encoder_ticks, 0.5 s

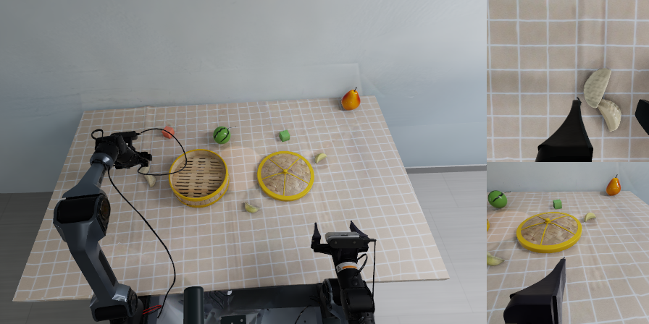R joints -1 0 0 -6 25 4, 171 -313 141, 93 -7 -36, -6 -100 3, 100. L joints 6 117 -90 -2 49 3, 475 332 80, 30 2 -95, 4 -100 0, 61. Camera -89 -42 933, 54 -2 -84, -6 -100 -2
2036,2047,2054,1982,2330,2094,100,2113,3374,1021,2027,2607,2085,61

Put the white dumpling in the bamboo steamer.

2036,2047,2054,1982,2330,2094,100,2116,3430,922,2022,2679,2099,61
